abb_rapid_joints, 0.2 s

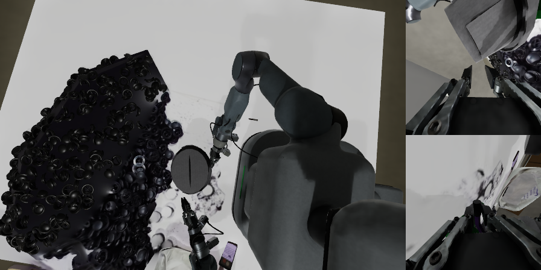R joints -34 47 -79 75 -82 -9 25, 196 -42 33, 16 82 -55, -27 57 77, 18. L joints 7 -33 110 -90 49 37 -60, 303 115 263, 49 -87 -8, 39 31 -87, 29. Camera 246 -89 1187, 2 -12 -99, -99 -16 0
T_ROB_R: MoveAbsJ [-34.2,46.9,-79.4,74.8,-81.7,-9.3,25.2], vmax, fine, tool0;
T_ROB_R: g_MoveTo 17.7;
T_ROB_L: MoveAbsJ [6.7,-32.7,109.7,-90.4,49.4,37.1,-60.3], vmax, fine, tool0;
T_ROB_L: g_MoveTo 29.4;

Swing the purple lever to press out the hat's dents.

T_ROB_R: MoveAbsJ [-34.2,46.7,-79.3,74.9,-81.9,-9.4,25.3], vmax, fine, tool0;
T_ROB_R: g_MoveTo 0.0;
T_ROB_L: g_MoveTo 29.9;
